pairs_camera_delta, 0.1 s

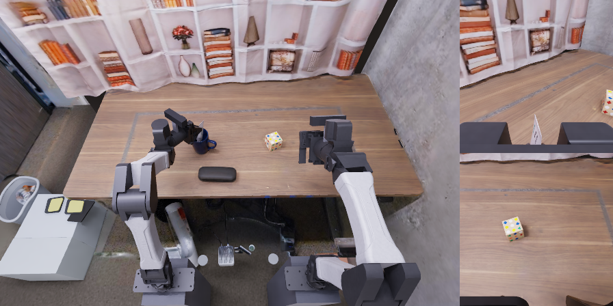R 274 7 804, 0 -25 97, 100 -4 -1, 74. L -130 -98 1011, 63 -55 54, 77 50 -39, 13. Camera 913, -3 -56 -83

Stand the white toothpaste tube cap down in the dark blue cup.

R: position x=+0 y=+0 z=+0 rotation rx=-0.1 ry=+0.0 rz=+0.0 | L: position x=+1 y=+19 z=+11 rotation rx=-3.4 ry=+0.6 rz=-0.3 grip=-3
